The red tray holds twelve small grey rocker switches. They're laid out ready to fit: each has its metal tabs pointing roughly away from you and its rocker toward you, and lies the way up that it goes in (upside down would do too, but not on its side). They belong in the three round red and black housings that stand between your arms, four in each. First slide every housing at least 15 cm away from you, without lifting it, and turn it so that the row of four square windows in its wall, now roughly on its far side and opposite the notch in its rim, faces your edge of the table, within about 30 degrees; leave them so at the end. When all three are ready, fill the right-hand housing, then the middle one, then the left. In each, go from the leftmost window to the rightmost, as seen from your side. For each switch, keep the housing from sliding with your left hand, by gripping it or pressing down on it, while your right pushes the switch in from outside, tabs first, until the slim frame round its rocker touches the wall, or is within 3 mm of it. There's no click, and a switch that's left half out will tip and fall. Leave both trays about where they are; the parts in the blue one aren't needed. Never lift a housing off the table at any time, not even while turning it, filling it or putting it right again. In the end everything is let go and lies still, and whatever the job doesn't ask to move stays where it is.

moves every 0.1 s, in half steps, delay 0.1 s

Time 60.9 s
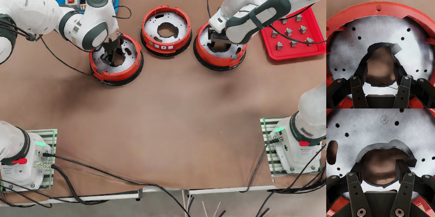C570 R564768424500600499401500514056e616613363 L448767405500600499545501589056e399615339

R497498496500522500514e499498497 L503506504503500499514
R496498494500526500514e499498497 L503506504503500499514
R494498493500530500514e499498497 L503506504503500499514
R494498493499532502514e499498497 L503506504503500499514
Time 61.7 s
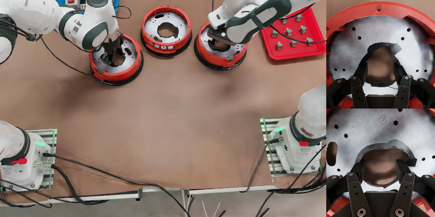C570 R565768424500600500411500545056e616613363 L448767405500600499545501589056e399615339

R492500489499550502514e498500499 L503506504503500499514
R492502489497554501514e498500499 L503506504503500499514
R492502489497556501514e498500499 L503506504503500499514
R492502489497560501514e498500499 L503506504503500499514
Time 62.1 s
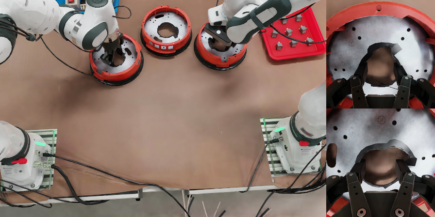C570 R565768424499600500426500567056e616613363 L448767405500600499545501589056e399615339

R492502489497562501514e498500499 L503506504503500499514
R492504489497564501514e497500501 L503506504503500499514
R492504489497566501514e499500502 L503506504503500499514
R492504489497568501514e499502502 L503506504503500499514
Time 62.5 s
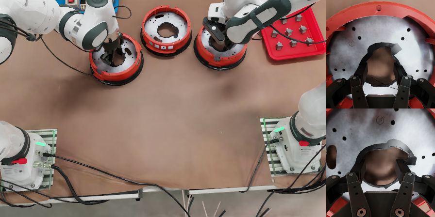C570 R564768424499600500456499590056e616613364 L448767405500600499545501589056e399615339

R493504490497570501514e499502502 L503506504503500499514
R493504490497570501514e499502502 L503506504503500499514
R493504490497572501514e499502502 L503506504503500499514
R493504490497572501514e498502504 L503506504503500499514
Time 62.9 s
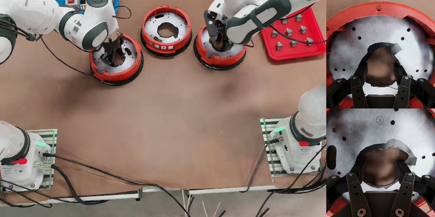C570 R564768424499600500487499599056e616613364 L448767405500600499545501589056e399615339

R493504490497574501514e498502504 L503506504503500499514
R493506490497574501514e498502504 L503506504503500499514
R493506490497576501514e498502504 L503506504503500499514
R493506490497576501514e498502504 L503506504503500499514
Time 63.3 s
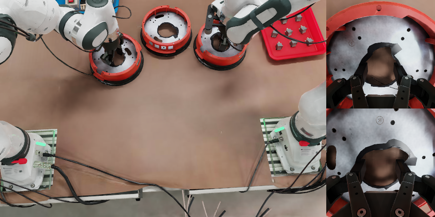C570 R564768424498600501526499597056e616613364 L448767405500600499545501589056e399615339

R493506490497576501514e498502504 L503506504503500499514
R493506490495576502514e498504504 L503506504503500499514
R493506490495576502514e498504504 L503506504503500499514
R493506490495576502514e499504506 L503506504503500499514
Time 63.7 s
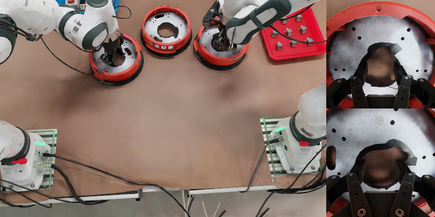C570 R564769424499600502561500579056e616614364 L448767405500600499545501589056e399615339

R492508489495576502514e499504506 L503506504503500499514
R492508489495576502514e499504506 L503506504503500499514
R492508489495576502514e499504506 L503506504503500499514
R492508489495576502514e499504506 L503506504503500499514
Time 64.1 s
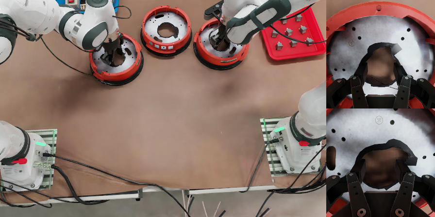C570 R564769425499600502589500545056e616614364 L448767405500600499545501589056e399615339

R492508489495574502514e499504506 L503506504503500499514
R492508489495572502514e499504506 L503506504503500499514
R492508489495570502514e499504506 L503506504503500499514
R492508489495568502514e499504506 L503506504503500499514
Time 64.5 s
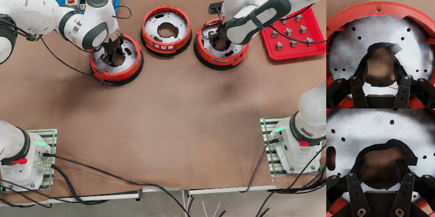C570 R564769425499600502599501515056e616614364 L448767405500600499545501589056e399615339

R492508489495566502514e499504506 L503506504503500499514
R492508489495566502514e498504508 L503506504503500499514
R492508489495564502514e498504508 L503506504503500499514
R492508489495560502514e498504508 L503506504503500499514
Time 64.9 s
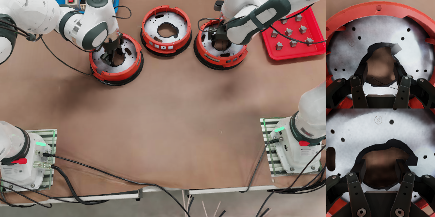C570 R564769425500600502598501481056e616614364 L448767405500600499545501589056e399615339

R493508488495558502514e498504508 L503506504503500499514
R493508488495554502514e498504508 L503506504503500499514
R493508488495552502514e498504508 L503506504503500499514
R493508488495548502514e498504508 L503506504503500499514
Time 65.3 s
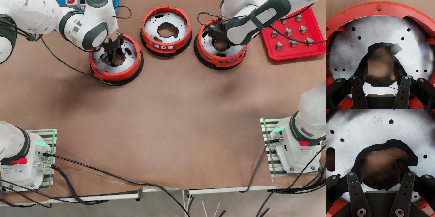C570 R565769425500600502589501455056e616614364 L448767405500600499545501589056e399615339

R493508488495546502514e498504508 L503506504503500499514
R493508488495542502514e498506508 L503506504503500499514
R493508488495538502514e498506508 L503506504503500499514
R493508488495534502514e498506508 L503506504503500499514
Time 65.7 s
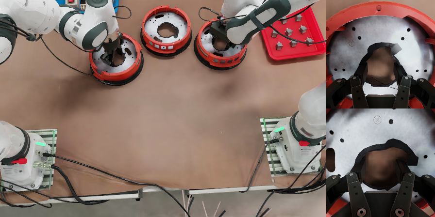C570 R565769425500600502577501437056e616614365 L448767405500600499545501589056e399615339

R493508488495530502514e498506508 L503506504503500499514
R493508488495526502514e498504508 L503506504503500499514
R492508489495522502514e498504508 L503506504503500499514
R492508489495518502514e498504508 L503506504503500499514
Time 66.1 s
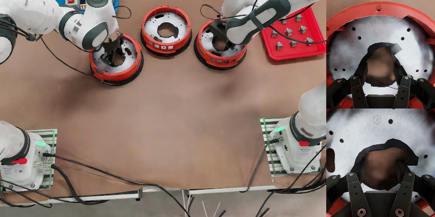C570 R565770425500600502569501427056e616614365 L448767405500600499545501589056e399615339

R492508489495514502514e498504508 L503506504503500499514
R492508489495510502514e499504506 L503506504503500499514
R492508489495506502514 L503506504503500499514
R490508489495504502514 L503506504503500499514
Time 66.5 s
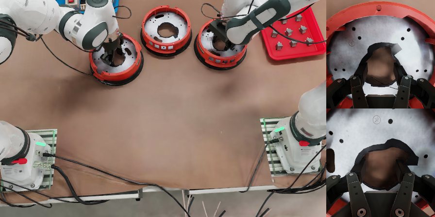C570 R565770425500600502566501425056e616614365 L448767405500600499545501589056e399615339

R490508489495504502514 L503506504503500499514
R490508489495504502514 L503506504503500499514
R490508489495504502514 L503506504503500499514
R492508489496504500514 L503506504503500499514
R490508489496504500514 L503506504503500499514
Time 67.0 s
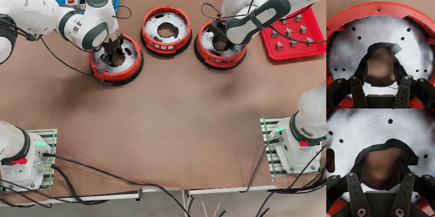C570 R565770425500600502565501424056e616614365 L448767405500600499545501589056e399615339

R492508489496502500514 L503506504503500499514
R492506489496502500514 L503506504503500499514
R492506489496500500514 L503506504503500499514
R492506489496494500514e497504505 L503506504503500499514
R494506493496480500514e499504506 L503506504503500499514
R496506494496460500514e499504506 L503506504503500499514
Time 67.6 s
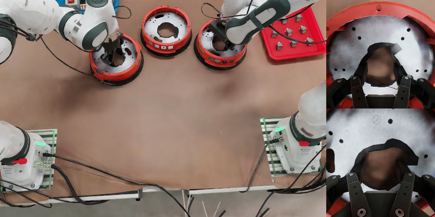C570 R565770424500600502565501424056e616614365 L448767405500600499545501589056e399615339

R499506497496442500514e500504509 L503506504503500499514
R503506499496436500514e501504507 L503506504503500499514
R504506502496446500514e501504507 L503506504503500499514
R504504500497464501514e502504505 L503506504503500499514
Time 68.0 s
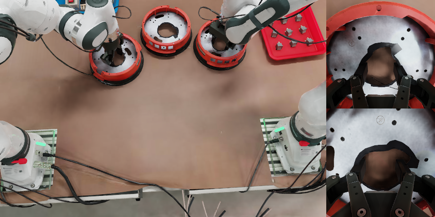C570 R564770424500600501582500443056e616615365 L448767405500600499545501589056e399615339

R504504500497478501514 L503506504503500499514
R504504500498484499514 L503506504503500499514
R504504500498488499514 L503506504503500499514
R504502500498488499514 L503506504503500499514
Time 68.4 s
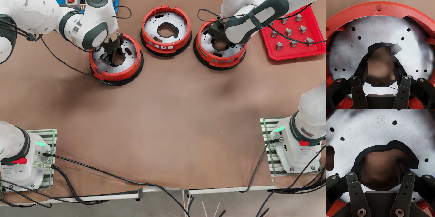C570 R564770424500600501584500446056e616615366 L448767405500600499545501589056e399615339

R504502500498488499514 L503506504503500499514
R504502500498490499514 L503506504503500499514
R504502500498492499514 L503506504503500499514
R504502500498494499514 L503506504503500499514
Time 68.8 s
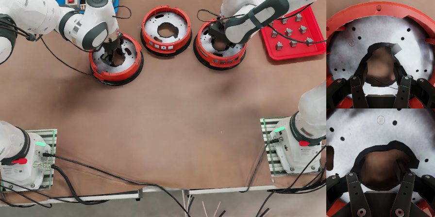C570 R564770425500600500586500449056e616615366 L448767405500600499545501589056e399615339

R504502500498496499514 L503506504503500499514
R504502500500498500514 L503506504503500499514
R503502499499500502514 L503506504503500499514
R504502497499500502514 L503506504503500499514
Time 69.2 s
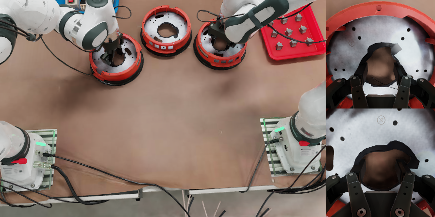C570 R564770425500600500587500450056e616615366 L448767405500600499545501589056e399615339

R504502497499502502514 L503506504503500499514
R501498498500502500489 L503506504503500499514
R498494499500502500489 L503506504503500499514
R498494499500502500489 L503506504503500499514
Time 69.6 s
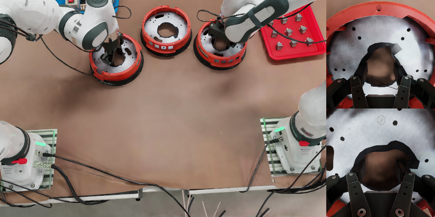C570 R564770425500600500587500451055e616615366 L448767405500600499545501589056e399615339

R498494499500502500490 L503506504503500499514
R496490503 L503506504503500499514
R496490505 L503506504503500499514
R500500500500500500500 L503506504503500499514
L503506504503500499514
L503506504503500499514
L503506504503500499514
L503506504503500499514e504504502
L503506504503504499514e504504502
L503506504503510499514e504504502
L503506504503518499514e505504503
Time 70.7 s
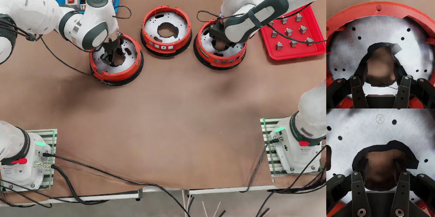C570 R565771424501600499587499451045e616615366 L448767405500600499546501589056e399615339

L503506504503526499514e505504504
L503506504500532500514e505504504
L501506503500538500514e505504504
L501508503500544500514e505504504
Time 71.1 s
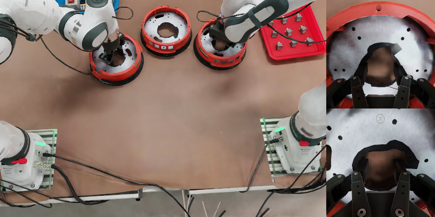C570 R565771424501600499587499451045e616615366 L448767405500600500558500581056e399615339

L501508503500550500514e505504504
L502508501500554500514e505504504
L502510501500558500514e505504504
L502510501502562501514e506506505
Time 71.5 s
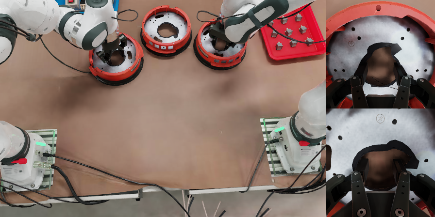C570 R565771424501600499587499451045e616615366 L448767405500600500577500563056e399615339

L502510501502566501514e506506505
L502512501502570501514e506506507
L500512500501572503514e506506507
L500512500499576502514e506506507
